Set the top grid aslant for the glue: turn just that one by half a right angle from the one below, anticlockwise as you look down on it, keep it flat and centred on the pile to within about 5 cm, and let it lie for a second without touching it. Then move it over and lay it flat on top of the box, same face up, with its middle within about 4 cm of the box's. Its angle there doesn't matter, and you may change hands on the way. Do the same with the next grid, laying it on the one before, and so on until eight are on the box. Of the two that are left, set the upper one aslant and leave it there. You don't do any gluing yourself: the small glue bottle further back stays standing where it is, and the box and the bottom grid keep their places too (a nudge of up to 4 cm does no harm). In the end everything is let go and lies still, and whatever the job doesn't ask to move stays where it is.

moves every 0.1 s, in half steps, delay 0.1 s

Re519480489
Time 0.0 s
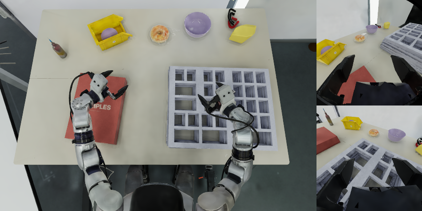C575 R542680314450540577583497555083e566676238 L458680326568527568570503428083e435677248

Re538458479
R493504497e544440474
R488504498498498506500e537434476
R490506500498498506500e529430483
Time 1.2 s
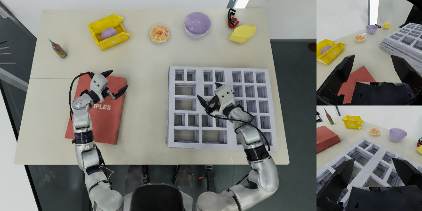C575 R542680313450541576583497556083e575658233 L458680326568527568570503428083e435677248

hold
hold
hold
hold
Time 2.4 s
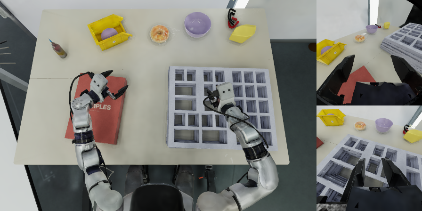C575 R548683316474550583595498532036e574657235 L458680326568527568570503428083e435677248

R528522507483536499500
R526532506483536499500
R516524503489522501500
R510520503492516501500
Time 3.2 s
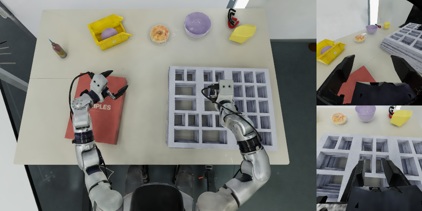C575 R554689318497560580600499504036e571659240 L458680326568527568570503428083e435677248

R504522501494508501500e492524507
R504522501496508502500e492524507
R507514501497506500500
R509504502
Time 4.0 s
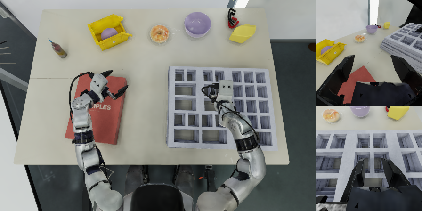C575 R555693319502562578600501497036e570662241 L458680326568527568570503428083e435677248

R496502499
hold
hold
R497508500
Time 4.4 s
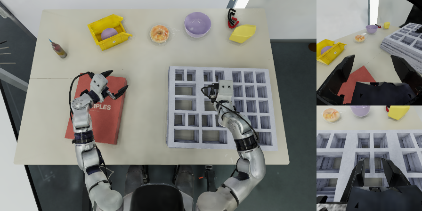C575 R555693319502562578600501497036e570663242 L458680326568527568570503428083e435677248

R497514500
R499518502
R500518500
R500518500
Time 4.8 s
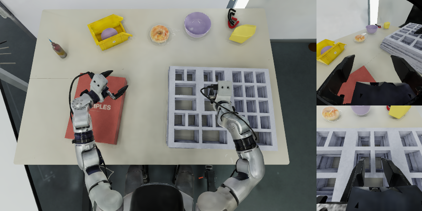C575 R555695319501562578600501498036e569664241 L458680326568527568570503428083e435677248

R500518500
R499512502
R500506500
hold
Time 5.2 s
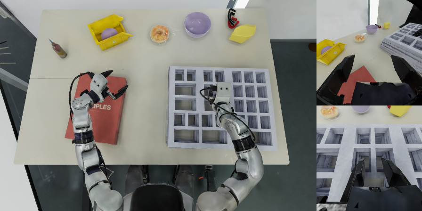C575 R555698318501562578600501498036e569665241 L458680326568527568570503428083e435677248

hold
hold
R501504498500502500485 L512494502499500502460
R500504500500500500485 L523490503497500503460
R500502500500500500484 L539488506495500503466
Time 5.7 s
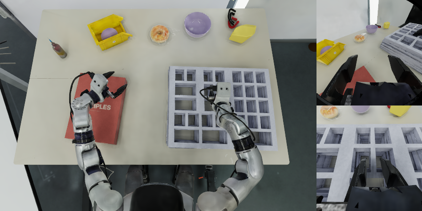C575 R555698318502562578600500497026e569665241 L459679326568528567570502428060e435676249

R497502500500500500491 L547490505495500503485
R500500500498500499483 L552496506493500505494
R500500500498500499487 L550498505492500507500
R500502500500500500493 L550500505494500508500
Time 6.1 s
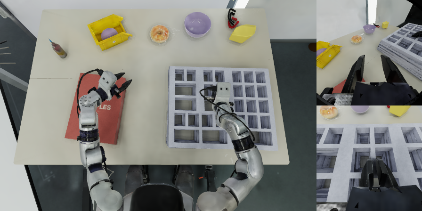C575 R555698319502562578600500497009e569665241 L467678327568531566569501428036e438676251

R500502500500500500493 L552502503494500508500
R498488499500496500493 L553502501495500506500
R494474498500490500493 L548500500495500506500
R485476493500476500493 L550500499493500505500
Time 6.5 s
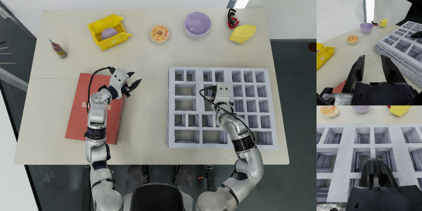C575 R555698318501563578600500499008e569665241 L477678327568536564569501427036e443675254

R479480494502464501493 L552500499492500507500
R475490490501458498493 L550500499494498508500
R476492488501456498493 L551502497494498508500
R478494485501458498493 L549506496495500506500
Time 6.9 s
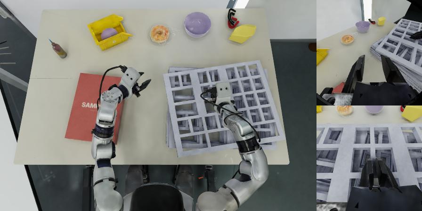C575 R551695317484563576598501519008e571661240 L486678326567540563568500427036e448674256

R480494487504458498493 L551510495495500506500
R480494487504456498493 L546512494495500506500
R481492485504456498493 L549512493494500508500
R488496483501458498493 L547512492497500507500
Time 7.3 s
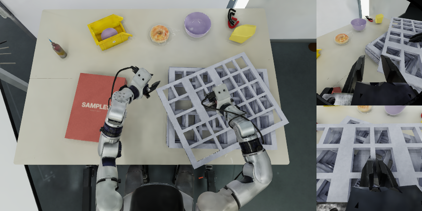C575 R547695313464563569589502545008e572659238 L495680325566544561568499427036e453674258

R488494483503460500493 L547514492497498507500
R493500487503464500493 L546518491494498508500
R496506486504470498493 L546514491494498508500
R501514496504484498493 L547514489495500506500
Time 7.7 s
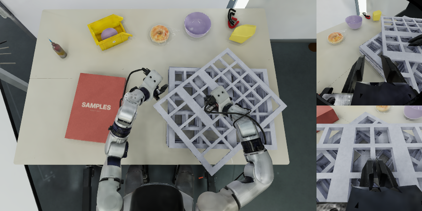C575 R544696310448562559576502565008e573659238 L503682323565548559568499427036e459674259

R500518500503492500493 L547516489495500506500
R503512503 L547516486495500509500
R503506500 L547514486495500509500
R503502500500500500528 L545516485495500509500
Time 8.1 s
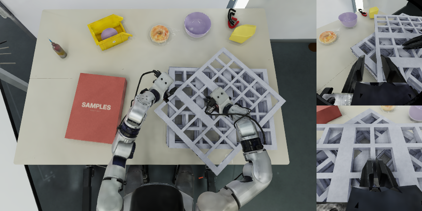C575 R544698310446562557572501569008e572660238 L512684321564552557568498426036e465674259

R503500500500502500528 L545516485497500507500
R504470501500502500520 L547516484497500507500
R503440500 L545516482497498507500
R523442503500514503500 L546516481495500509500
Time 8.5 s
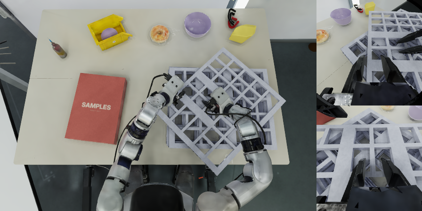C575 R545696310446563557573500569035e573659238 L520687318562555555567498426036e471673258

R542462505500528503500 L542514483495498509500
R561478508500538503500 L539516483495498509500
R563478507500540503500 L539518480495498506500
R565480509502540501500 L543516478495500506500
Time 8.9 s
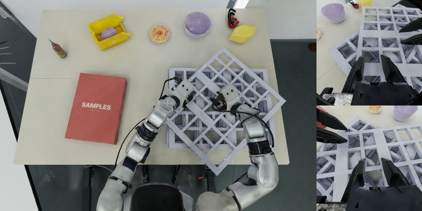C575 R552689311456563564583500556035e574655236 L528690314560559553568498426036e478672256

R565478509502540501500 L543514478497500507500
R568480508502542501500 L528508487
R569480510500542503500 L512504494
R568482508500540503500
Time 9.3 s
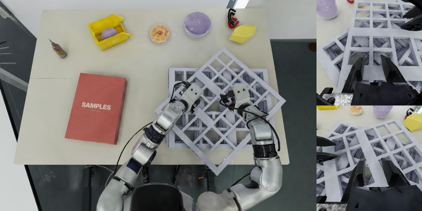C575 R563687312472562573593500536035e575653234 L534692311559563551568497426036e483671255

R559484506502536501500 L503496500
R549484506502528501500 L504496498
R533486504502518501500 L504496498
R529488503500516500500 L503496500
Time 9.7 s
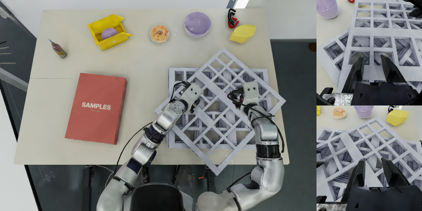C575 R572685313486563577598500517035e575653234 L534692311558563552568498427036e483670255

R523490503500514500500 L504498498
R523490503502514501500
R520492503502512501500
R520492503502512501500
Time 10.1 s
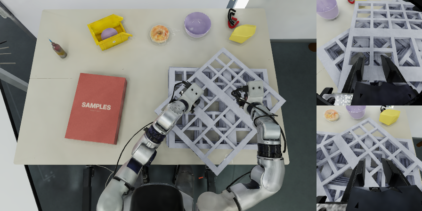C575 R576684314493563577600500510035e575652235 L534692311558563552568499427036e483670255

R522492502502512501500
R519492502502512501500
R512492504502508501500
R507494503
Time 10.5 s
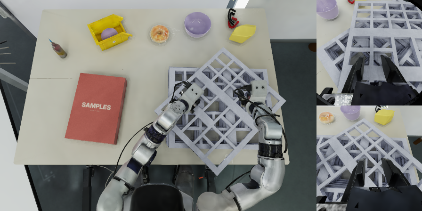C575 R579683314497563578600500504035e574652235 L534692311558563552568499427036e483670255

R503496503
hold
hold
L499522502
L496544502
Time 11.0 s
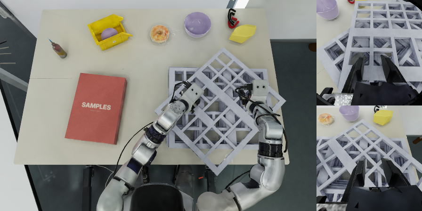C575 R579683314498563578600500502035e574652235 L534692311558563552568499427036e483671255

L499536502
L500518500
L500506500
L498506499
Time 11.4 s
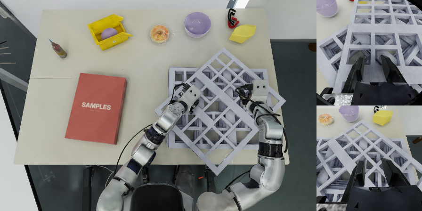C575 R579682314498562578600500502035e574652235 L534697312558562553568499427036e482673254

L498506499498500499478
L498506499498500499478
L498506499497500500487
L498504499
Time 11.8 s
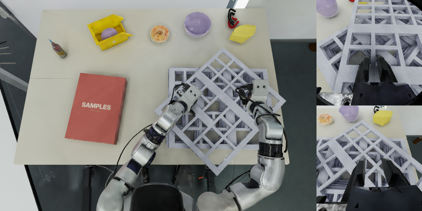C575 R579682314498562578600500502035e574652235 L534697312558562553568499427015e482673254

L498504499
L500504497
hold
L500502497500500500487
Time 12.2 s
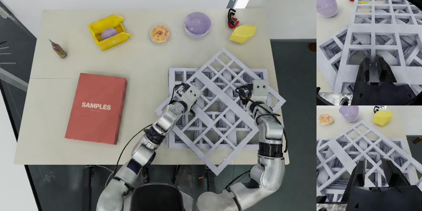C575 R579682314498562578600500502035e574652235 L534697312558562553568499427014e482673254

L498502499500500500487
L498502499500498500493
L500502500499500502493
L499502502499500502493
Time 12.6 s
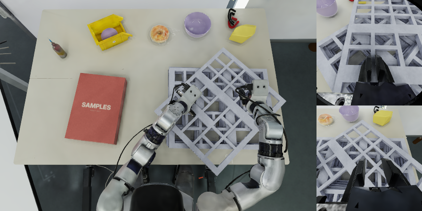C575 R579682314498562578600500502035e574652235 L534697312558562553568499427008e482673254

L497482500
L493460502
L467458515500496500493
L446460529504494495493
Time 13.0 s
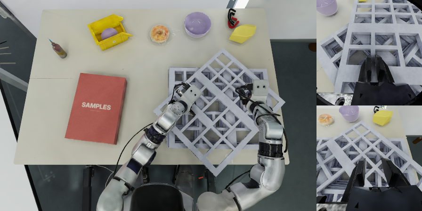C575 R579682314498562578600500502035e574652235 L532695312556565552568500427008e482672255

L441466532505494494493
L442474528502496494493
L439482528504494495493
L433484529504494495493
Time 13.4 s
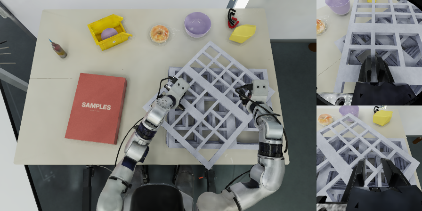C575 R579682314498562578600500502035e574652235 L520693317553564555572499431008e475672257

L437484524504496495493
L430482526505494497493
L433484523505494497493
L431482522505494497493
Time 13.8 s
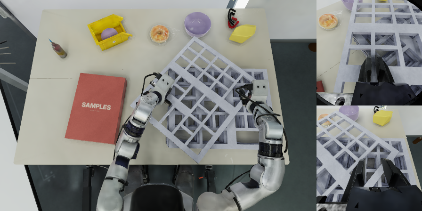C575 R579682314498562578600500502035e574652235 L506693321550565558576499435008e467673259

L430482520505494497493
L434482519504494495493
L429482518505494497493
L430480513507494495493
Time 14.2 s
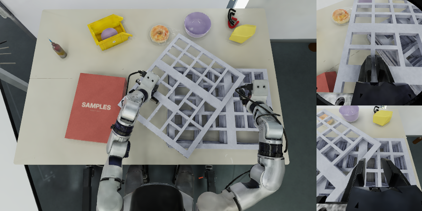C575 R579682314498562578600500502035e574652235 L493693324546565560580499439008e459674259

L428480514507494495493
R486500502 L428478509507494495493
R471500505 L427476508507494495493
R457500506500502500500 L424476508507492495493
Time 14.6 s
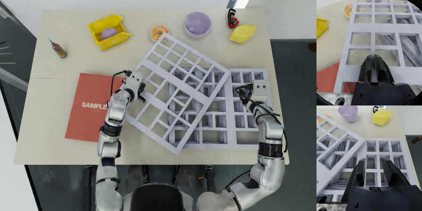C575 R579682315499562578600500501035e574652236 L479694325543566562582499443008e451674257

R441506509 L425476507508492493493
R434508509 L426478502508494493493
R430510510499502502500 L423476503508492496493
R438522507 L427474498508494496493
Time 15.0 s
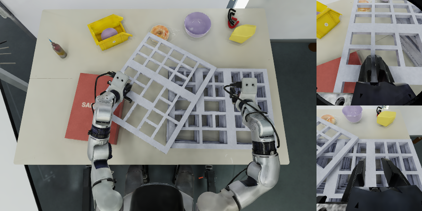C575 R570683317501562578600499500035e573654238 L464694324540566564585499448008e443674255

R445538507 L425474494509494495493
R450542508 L421472493509492495493
R457536509503502500500 L428472491509494495493
R461538507 L425470488508492496493
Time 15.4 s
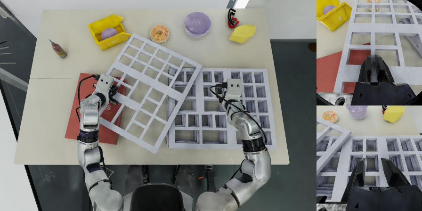C575 R560689318501563578600500498035e571659240 L451694322537566566588499452008e436673250

R463538504 L423472487508492496493
R478530502 L423472484510492498493
R489524501 L420474482510492498493
R497520500 L420476482510490498493
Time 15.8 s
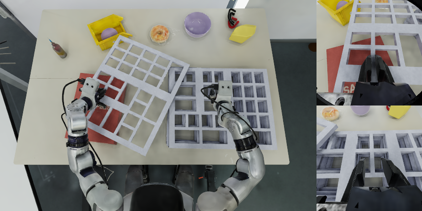C575 R555695319502563578600500497035e569664241 L438693318533566567590499457008e429672246

R496520499 L422474479509490495493
R496520499 L422474476509490495493
R494518501 L422472473510492498493
R497516500 L424474473510492498493
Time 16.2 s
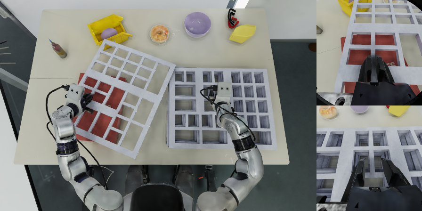C575 R556698319502562578600500497035e569665241 L425694313530566569592498462008e424672240

R498514499 L423474469510492498493
R498514499 L423472469510492498493
R497510500 L427482467511492499493
R497506500 L429490466511492499493
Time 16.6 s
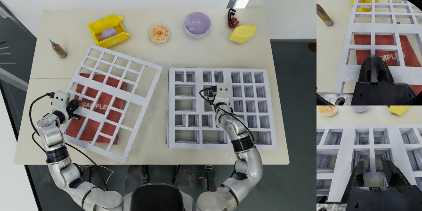C575 R555700319502562578600500497035e569666241 L412694306527566570594497466008e420670234

R498504499 L433492469510492500493
R498504499 L454480484510494500493
R497504497 L469492493510496500493
R498504499 L480506497510498500493
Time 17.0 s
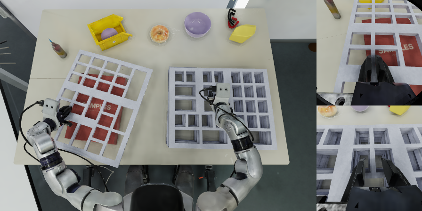C575 R555700319502562578600500497035e569666241 L404697301525565572595497469008e419671230

R498504499 L480512497509498502493
L480506499509498502493
L482502501507498503493
L482500501507496503493
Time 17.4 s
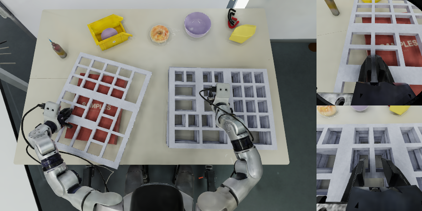C575 R555700319502562578600500497035e569666241 L403701300526564572595496469008e419673229

L484500500506496502493
L483498499506496502493
L483498499506498502493
L483498499507498503493
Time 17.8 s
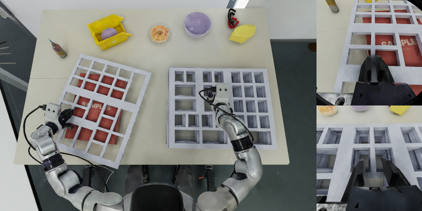C575 R555700319502562578600500498035e569666241 L403704299526564572595496470008e419674229

L483492502507498503493
L486488502506498502493
L486486502506498502493
L487486503506498502493
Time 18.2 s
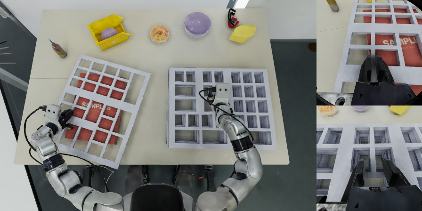C575 R555701319502562578600500498035e569666241 L402705299526563573595496470008e420674228

L487484503505498504493
L489484501505498504493
L490484502
L493488502
